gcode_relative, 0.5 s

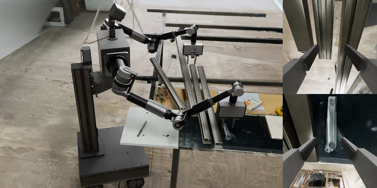R 657 -591 62, -1 0 -100, 98 -22 -1, 50. L 706 189 68, 0 0 -100, -97 22 0, 50. Base. Camera -126 -1844 1241, 17 81 -56, 98 -20 0

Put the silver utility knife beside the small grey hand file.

T1 G91 G1 X0.0 Y0.0 Z0.0 A0.0 B0.0 C0.0 S49.0
T2 G91 G1 X0.0 Y0.0 Z0.0 A0.0 B0.0 C0.0 S48.9
M100 (base) 7.4 3.0 0.8
